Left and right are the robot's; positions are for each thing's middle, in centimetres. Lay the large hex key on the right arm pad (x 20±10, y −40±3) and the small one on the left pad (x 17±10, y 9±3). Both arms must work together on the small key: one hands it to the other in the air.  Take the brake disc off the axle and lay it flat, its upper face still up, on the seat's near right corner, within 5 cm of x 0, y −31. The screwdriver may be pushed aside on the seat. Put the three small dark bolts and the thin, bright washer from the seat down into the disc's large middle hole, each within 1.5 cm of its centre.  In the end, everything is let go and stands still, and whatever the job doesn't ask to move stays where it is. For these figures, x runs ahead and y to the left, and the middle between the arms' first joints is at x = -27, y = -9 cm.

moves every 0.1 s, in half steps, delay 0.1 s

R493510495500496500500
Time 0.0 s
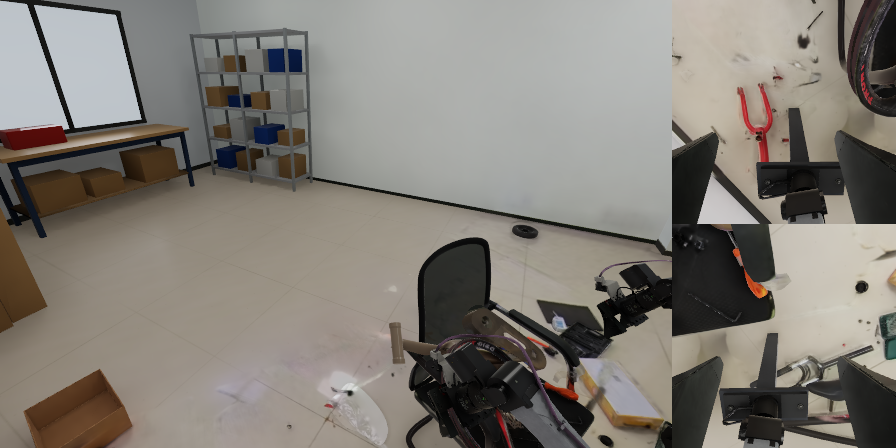C525 R732698462481587545591498542087 L573699383477588542589502545087

R486518491502492501500
R469550476503480503486
R451570459506468507486
R438596443505454508472
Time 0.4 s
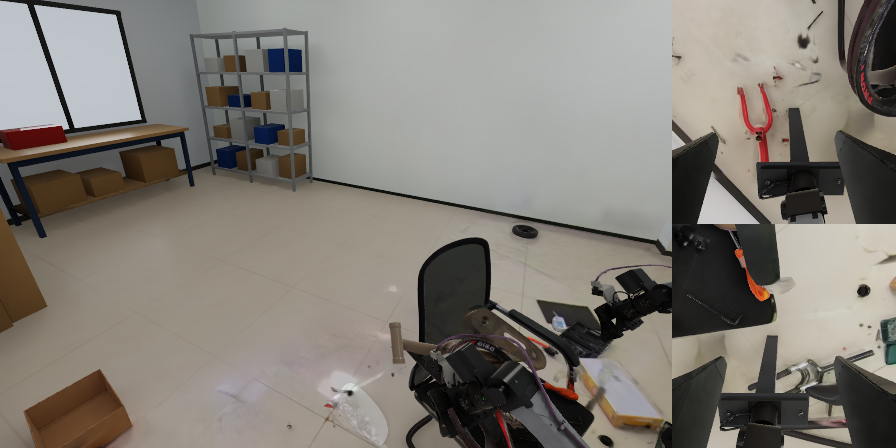C525 R729704461479587545589498546078 L573699383477588542589502545087

R431614438505444510480
R430628436502438511474
R430634436502436511484
R432634436503436510478
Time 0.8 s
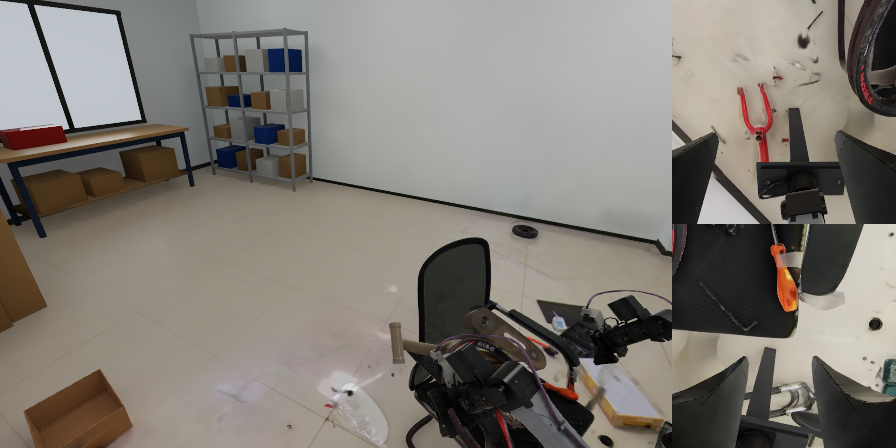C525 R719724454464584541574499567044 L573699383477588542589502545087

R432634436503436510486
R438634438503438510489
R443632441503440510500
R452616446503446510500
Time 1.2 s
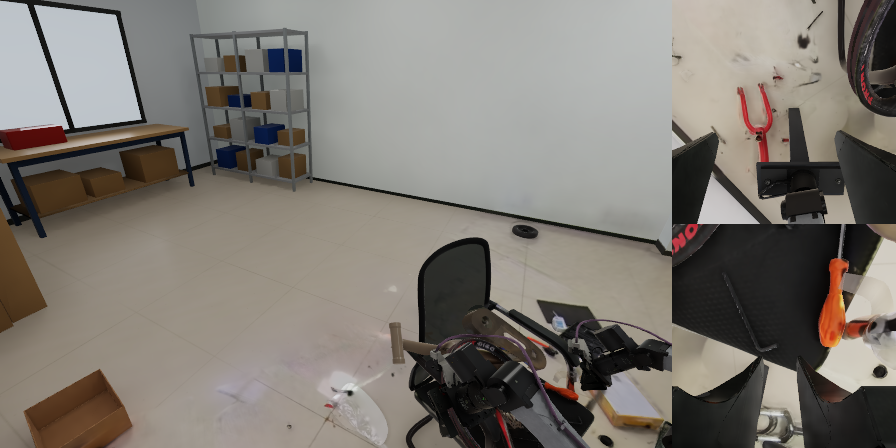C525 R708750446447580530548499588023 L573699383477588542589502545087

R457606450499452508500
R467590456498460506500
R475576459497464503500
R482552468499472504500
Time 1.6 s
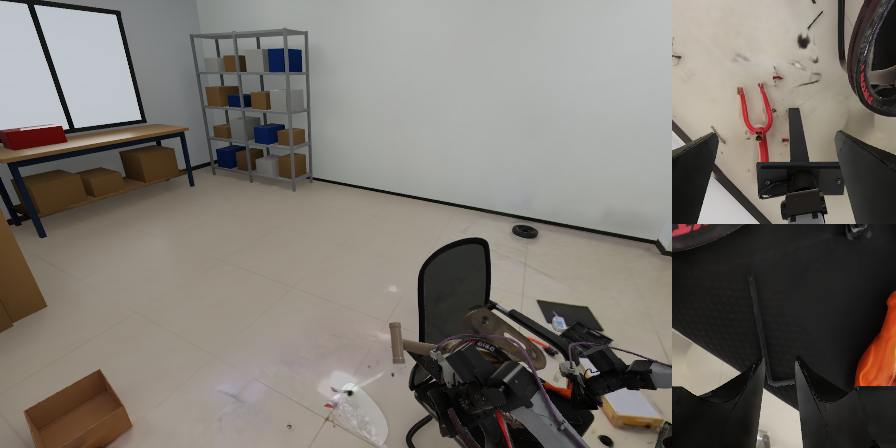C525 R702766441440578520530498595023 L573699383477588542589502545087

R486538474499478504500
R491526479499484504500
R492522482497486503500
R493514485497488503500
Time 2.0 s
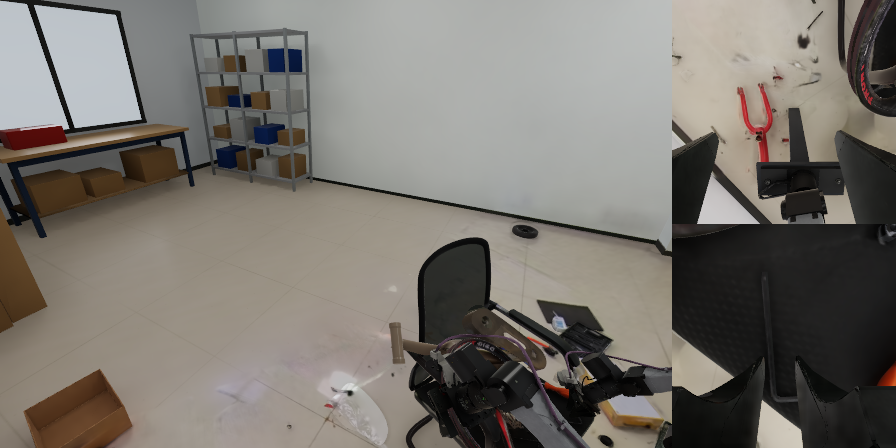C525 R701770440439577517524498597023 L573699383477588542589502545087

R493510485497490503500
R495506485497492503500
R495506485497494503500
R495506485497494503500
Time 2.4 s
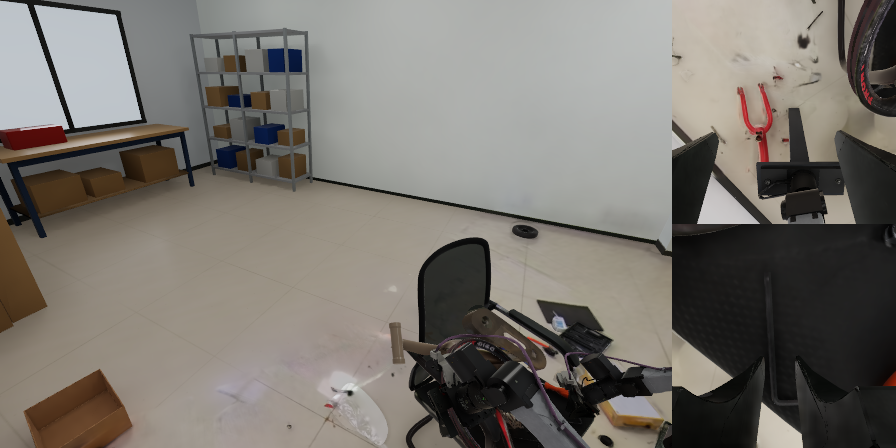C525 R701771440438577516523498597023 L573699383477588542589502545087

R497506486497494501500
R495504490497494501500
R496502494
R498502495
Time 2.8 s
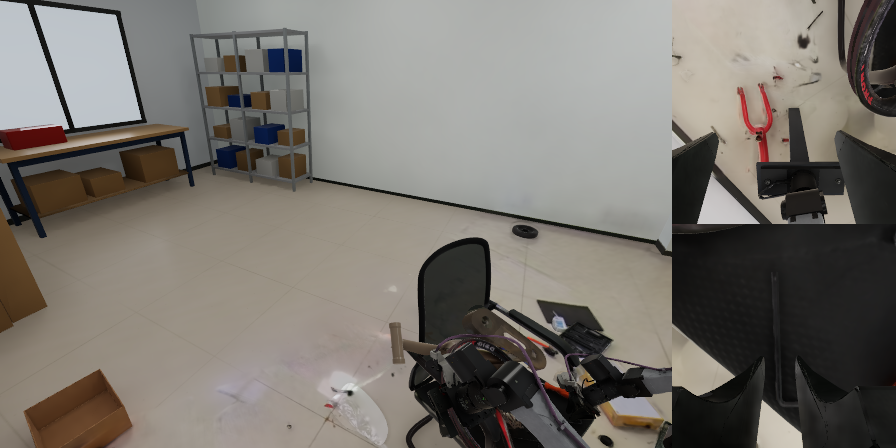C525 R701771438438577514521500598023 L573699383477588542589502545087

hold
hold
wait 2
R499510502
R500520500502498501500
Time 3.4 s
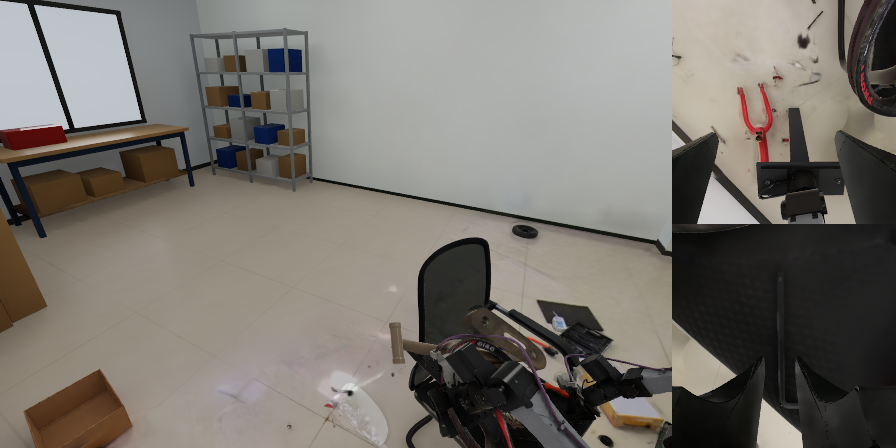C525 R700772438437576513520500598023 L573699383477588542589502545087

R503528497
R505528493
R503520497
R503514499
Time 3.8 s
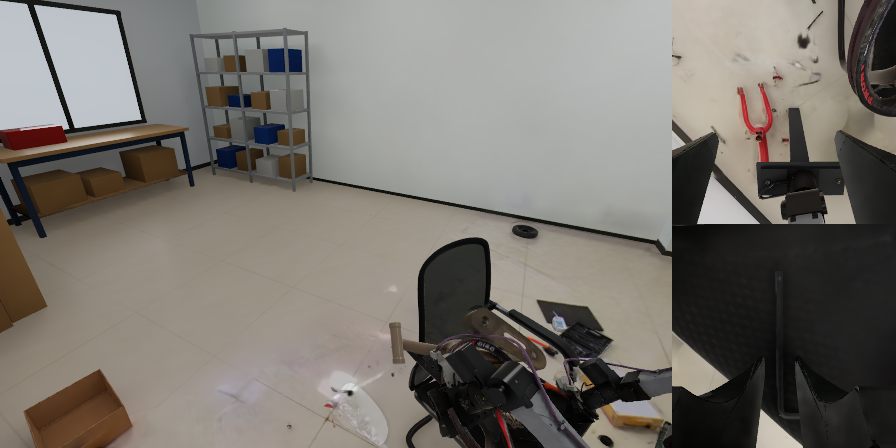C525 R700776438437576513519499598023 L573699383477588542589502545087

R501508498
R500504500
hold
hold
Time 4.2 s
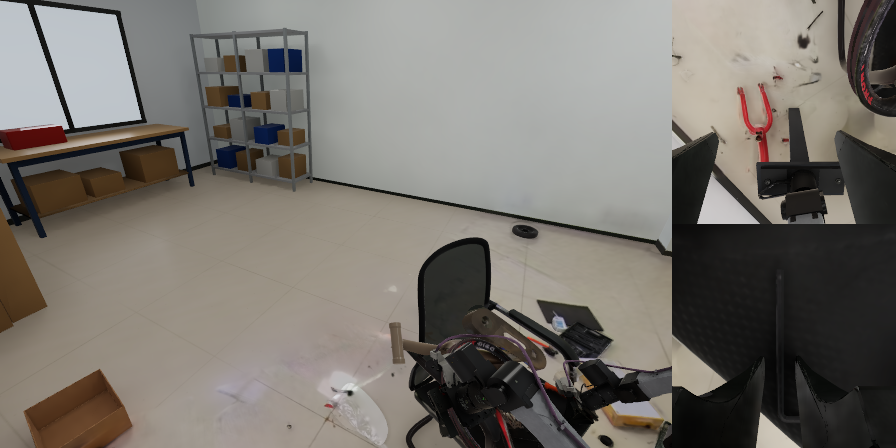C525 R700777438436576513519499598023 L573699383477588542589502545087

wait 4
R503502499498500499477
R503504499499500497477
R503502499498500499492
hold
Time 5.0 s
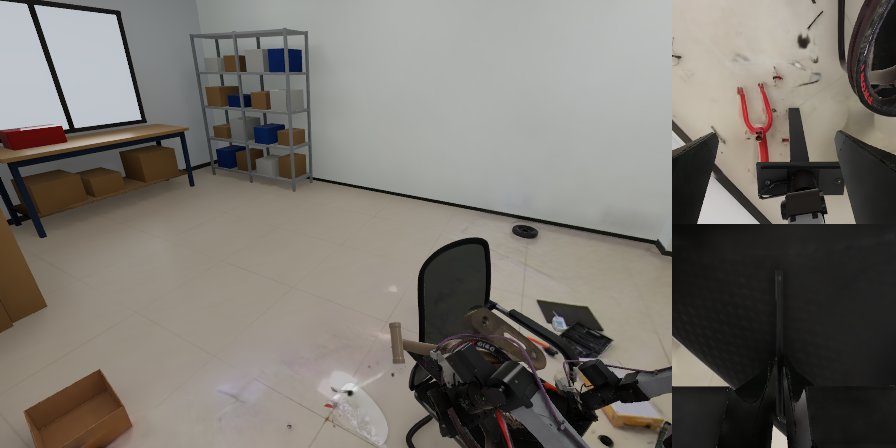C525 R700777438436576513519499598005 L573699383477588542589502545087

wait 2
R497488514504502501496
R493472530509504505496
R496456533511506504496
R499440536514508503496
R503418544513514505496
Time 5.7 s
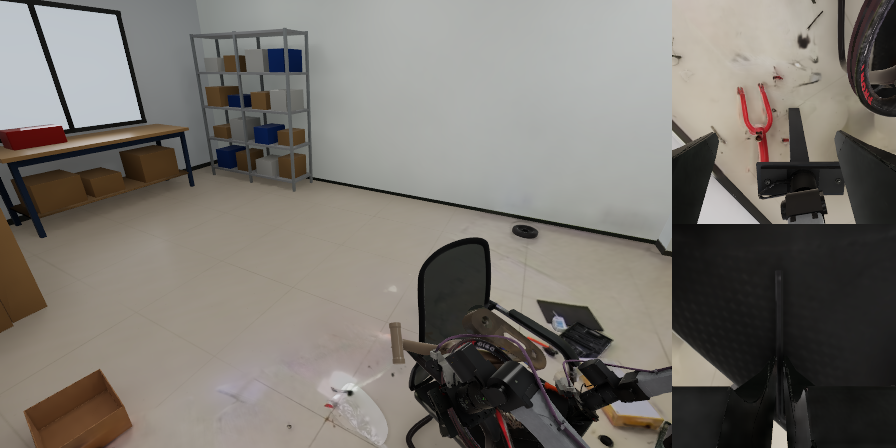C525 R701775437438578511519501598005 L573699383477588542589502545087

R504404553511520504496
R505374568511528504496
R505350579511532504496
R503330595514538507496
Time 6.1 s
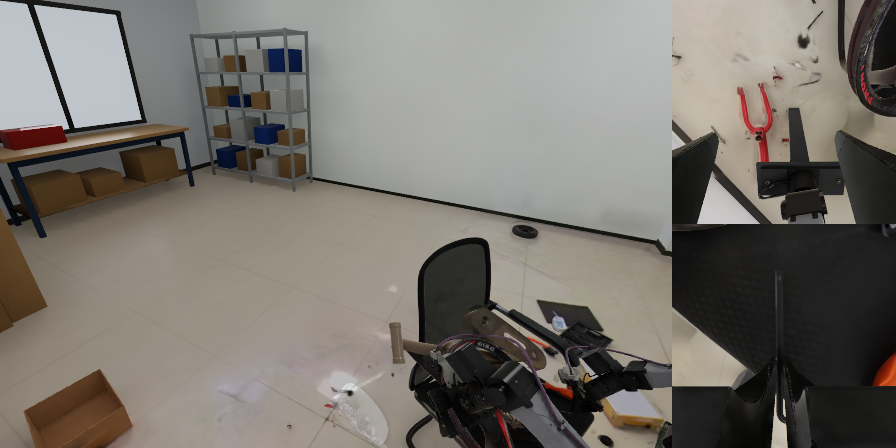C525 R703764440441579514525502597005 L573699383477588542589502545087

R506326598516540508496
R509344602511544504496
R512360605506548500496
R514376612504554500496
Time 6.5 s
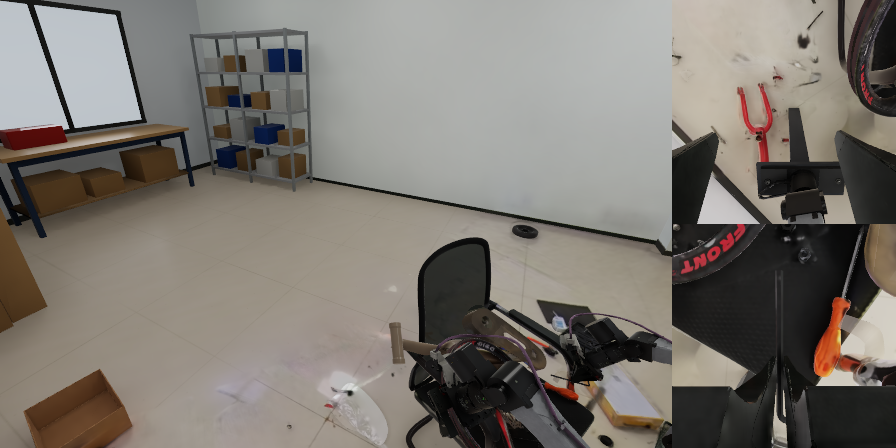C525 R703740453443578525542501591005 L573699383477588542589502545087

R519378616504558500496
R518386624508560501496
R518396630508562501496
R517426632507562498496
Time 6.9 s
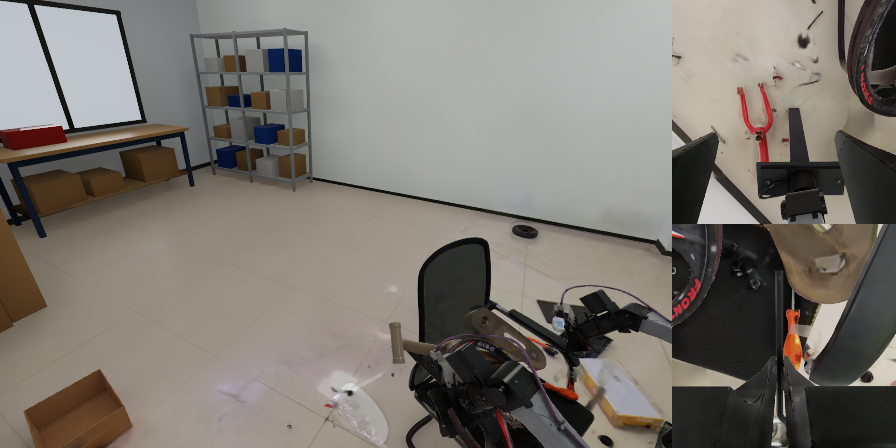C525 R703723470452580537562501578005 L573699383477588542589502545087

R516448634507562498496
R515470625508554501496
R515482614510548502496
R515490593510538502496
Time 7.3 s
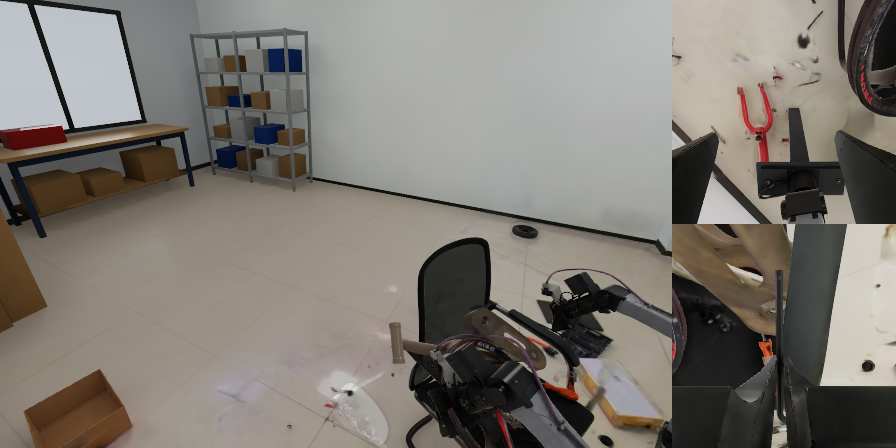C525 R702720489464581547579500561005 L573699383477588542589502545087

R511490579512532502496
R513490556512524502496
R516490542512520502496
R520478522512516502496
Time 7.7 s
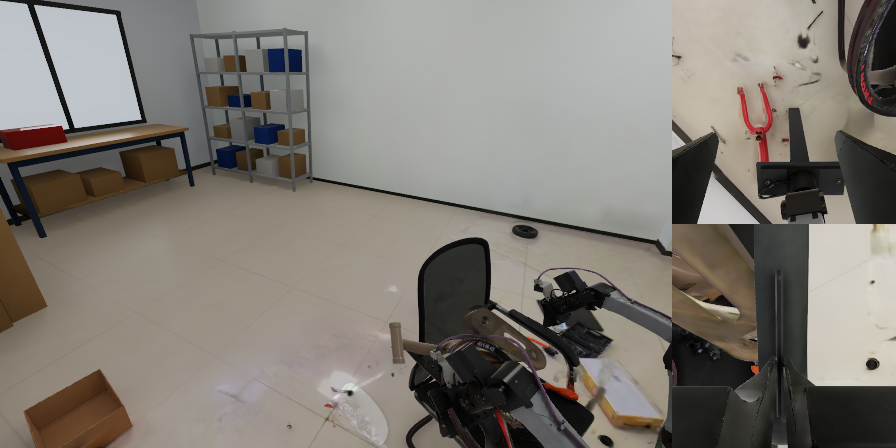C525 R701723499469580551586500552005 L573699383477588542589502545087

R526476505512512502496
R511482493510504502496
R496476488509496503496
R496462494513496505496
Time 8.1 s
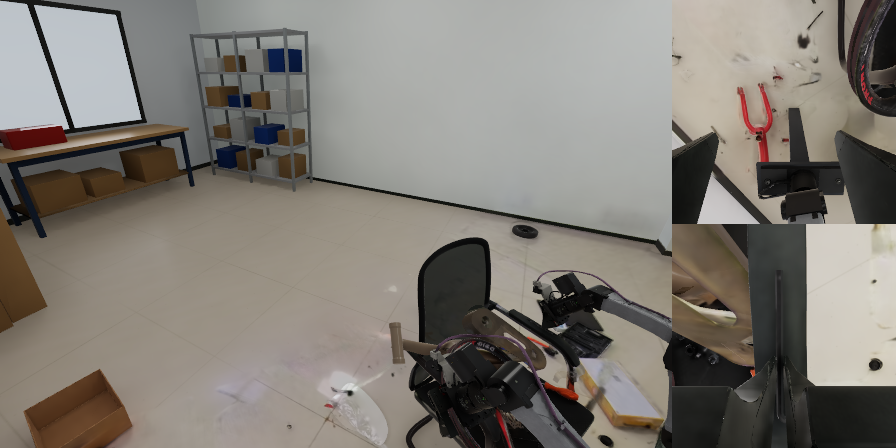C525 R702726499470581551586500551005 L573699383477588542589502545087

R501460498513500505496
R501458496513500505496
R503456497513500505496
R499478502508500501496
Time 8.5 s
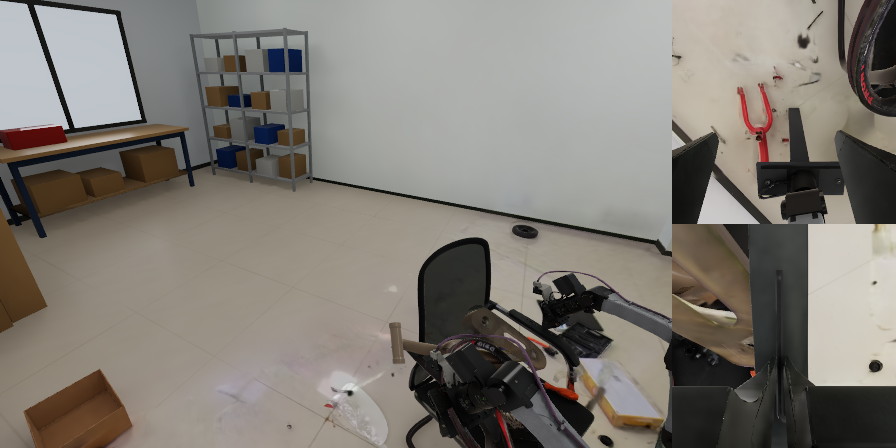C525 R702727499469580551586501552005 L573699383477588542589502545087

R498502506503500499496
R500502506
R500500506
R498500506
R498500506
R500500506
R500500506
R498500506
R500500504
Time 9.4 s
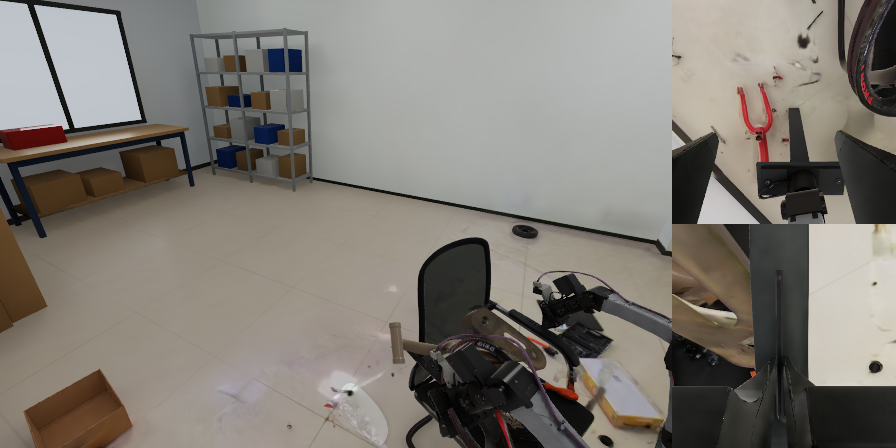C525 R701727499469580551586500552005 L573699383477588542589502545087

hold
hold
R501500503501502498519
R502500501501502498519
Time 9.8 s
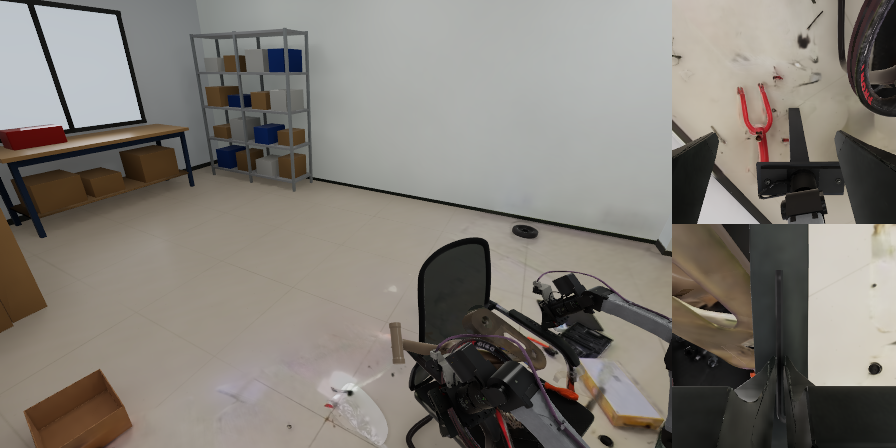C525 R701727499468580551585500552007 L573699383477588542589502545087

R502500501501502498515
hold
hold
hold
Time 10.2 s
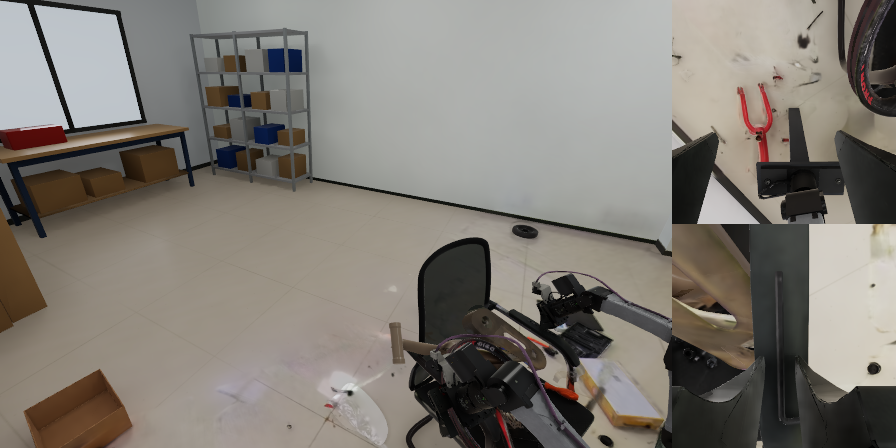C525 R701727499469580552585500552023 L573699383477588542589502545087

R499486504503500503500
R495474509507500505500
R495454507507500505500
R498432506509500505500
R500426500506502507500
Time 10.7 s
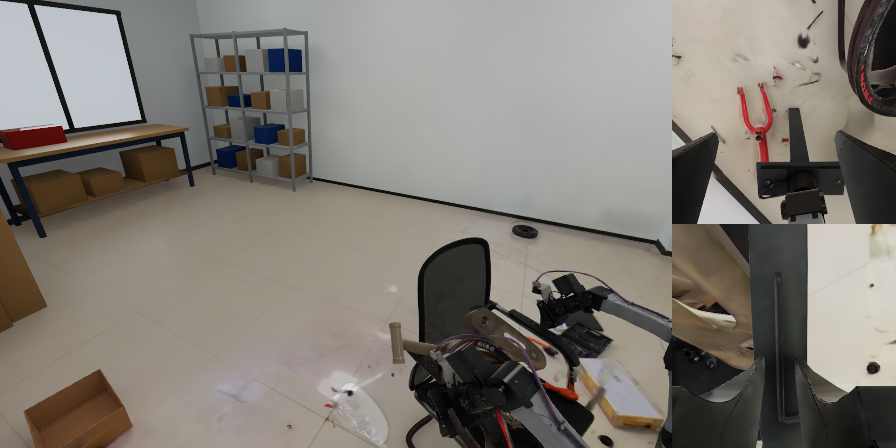C525 R701725499469580552586499552023 L573699383477588542589502545087

R502436494502504505500
R497434480506504507500
R487424472513502511500
R469460435509496510500
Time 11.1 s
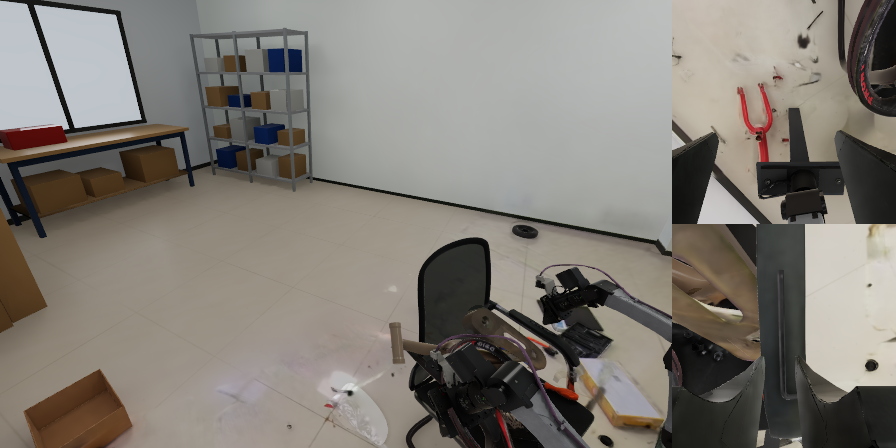C525 R700719498469579552586500552023 L573699383477588542589502545087

R455490402505492508500
R446518380502488507500
R442534376502486507500
R446538375502486507500
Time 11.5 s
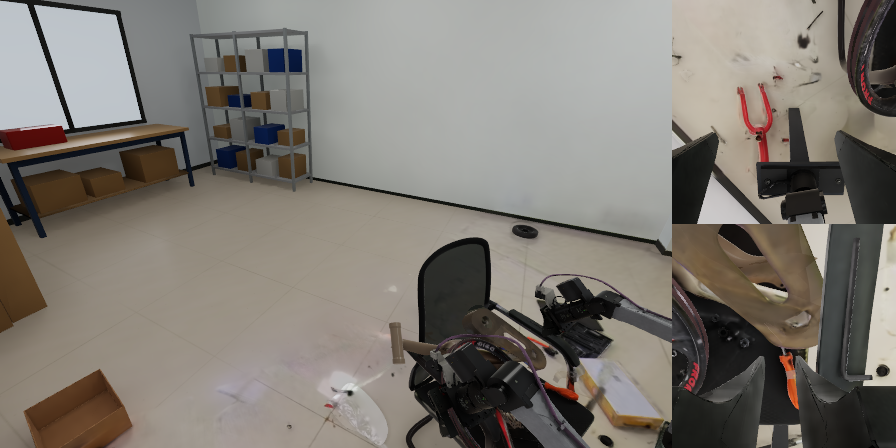C525 R691724480462578549580501560023 L573699383477588542589502545087

R450536375502486507500
R453536378504486508500
R455540379504486508500
R457546380502484507500
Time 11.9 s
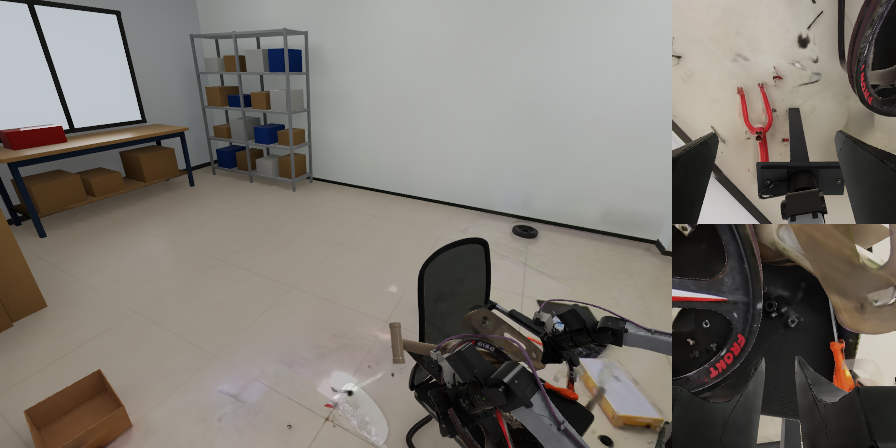C525 R681735458455578544571502570023 L573699383477588542589502545087

R458548382502482507500
R456552388502480507500
R455556392502480507500
R451572401499480504500
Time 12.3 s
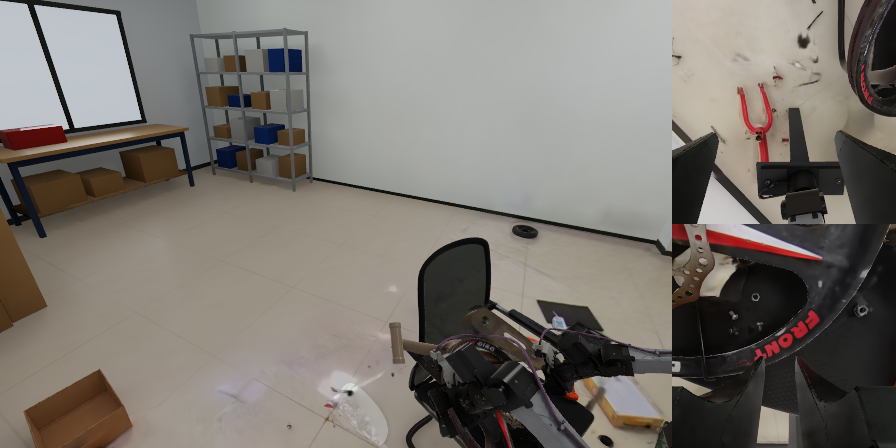C525 R671747438447577536559502581023 L573699383477588542589502545087

R449586408498480499500
R452588429497484497500
R458582440498488495500
R465556461499494497500
